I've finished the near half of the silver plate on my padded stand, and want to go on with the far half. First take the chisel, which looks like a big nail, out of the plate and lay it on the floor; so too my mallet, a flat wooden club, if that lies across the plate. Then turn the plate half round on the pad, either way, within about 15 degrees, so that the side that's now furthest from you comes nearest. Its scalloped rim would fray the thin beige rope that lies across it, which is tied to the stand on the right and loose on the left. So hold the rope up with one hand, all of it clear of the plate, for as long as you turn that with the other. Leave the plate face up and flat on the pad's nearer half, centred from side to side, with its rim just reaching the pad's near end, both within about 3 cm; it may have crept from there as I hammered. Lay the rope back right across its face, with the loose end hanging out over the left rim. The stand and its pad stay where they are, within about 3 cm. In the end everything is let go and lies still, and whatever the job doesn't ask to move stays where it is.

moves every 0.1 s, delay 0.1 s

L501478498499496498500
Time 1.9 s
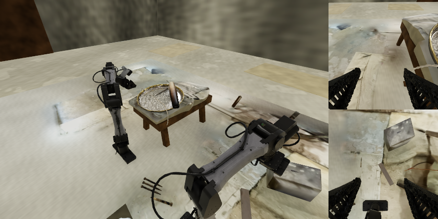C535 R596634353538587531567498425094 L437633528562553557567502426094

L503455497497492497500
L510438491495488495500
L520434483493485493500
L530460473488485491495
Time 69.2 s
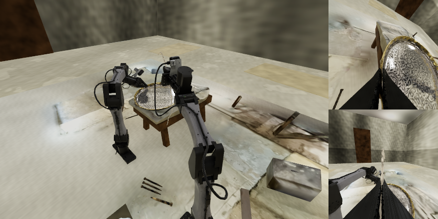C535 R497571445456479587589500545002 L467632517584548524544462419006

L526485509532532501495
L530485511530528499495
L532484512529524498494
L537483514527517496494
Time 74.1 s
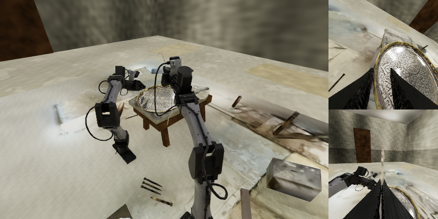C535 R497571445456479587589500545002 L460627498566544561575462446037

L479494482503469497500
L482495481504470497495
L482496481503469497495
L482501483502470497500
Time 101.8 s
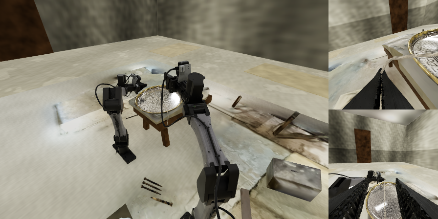C535 R505570427456479587590500545059 L464636527588508547544523413002

L495521495495500498499
L496518495496501498499
L497517494496501499499
L497516493496501499499
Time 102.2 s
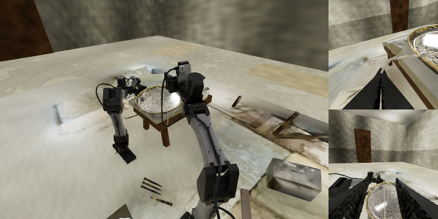C535 R505570427456479587590500545059 L463640526588508547545522413002

L497517492496501499499
L497514493497501499499
L498510494498502499540
L498506495499502499540
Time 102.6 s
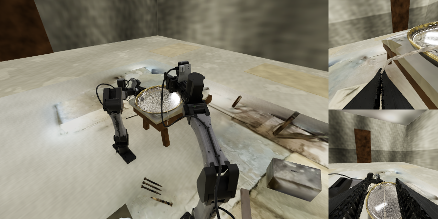C535 R505570427456479587590500545059 L462642525588508548545521413015

L499506495498502499535
L499507495498502499510
L499507495497502499505
L499507496497501499500
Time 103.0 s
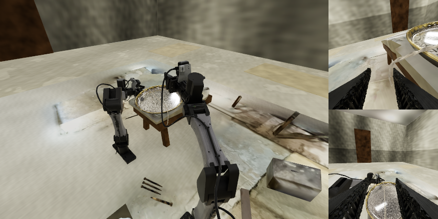C535 R505570427456479587590500545059 L462643525588508547545521413050

L500504497
L500503498
hold
hold
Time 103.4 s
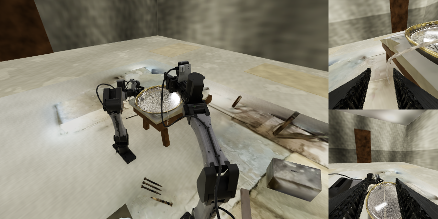C535 R505570427456479587590500545059 L462644524588508546544520412050

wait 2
L487501493499497499500
L474503485499495499500
L465498487498490499500
L467489492499489499500
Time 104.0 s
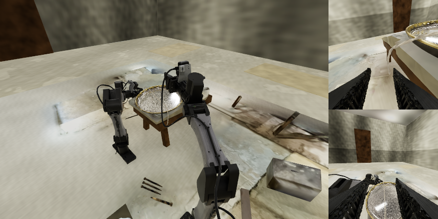C535 R505570427456479587590500545059 L454646522585508552550517415050

L475488496498491499500
L481492501496492498500
L485495505495492497500
L488494507495492498500
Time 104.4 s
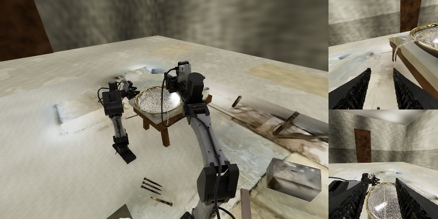C535 R505570427456479587590500545059 L447642521580507559557518420050

L489492508497492498500
L489490508498492499500
L489489509499492500500
L489487509500492500500
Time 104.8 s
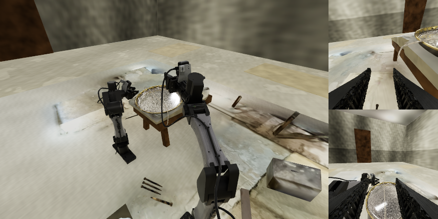C535 R505570427456479587590500545059 L444643523577508563562512423050

L489486509500492500500
L490485509501493500500
L492484508501494501500
L494485506502496502500
